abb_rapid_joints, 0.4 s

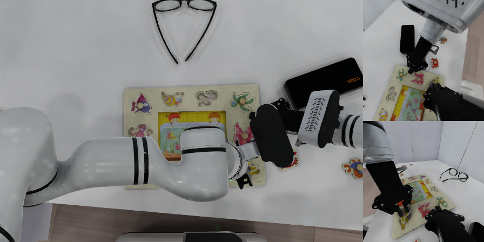R joints 22 103 -108 -41 -73 -56 70, 353 -120 21, 27 73 -63, 94 -35 0, 0. L joints -68 -121 146 71 129 61 -194, 246 -93 42, 8 -27 -96, -96 -29 0, 12. Camera 151 2 852, 23 4 -97, 1 -100 -4
T_ROB_R: MoveAbsJ [22.0,102.7,-107.6,-40.9,-72.8,-55.9,70.1], vmax, fine, tool0;
T_ROB_R: g_MoveTo 0.0;
T_ROB_L: MoveAbsJ [-68.1,-121.0,145.6,71.0,129.3,61.0,-194.4], vmax, fine, tool0;
T_ROB_L: g_MoveTo 12.1;

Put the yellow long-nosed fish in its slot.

T_ROB_R: MoveAbsJ [21.9,102.7,-108.1,-41.0,-73.4,-55.5,70.4], vmax, fine, tool0;
T_ROB_L: MoveAbsJ [-70.8,-122.8,147.2,66.6,127.0,57.9,-193.0], vmax, fine, tool0;
T_ROB_L: g_MoveTo 0.0;
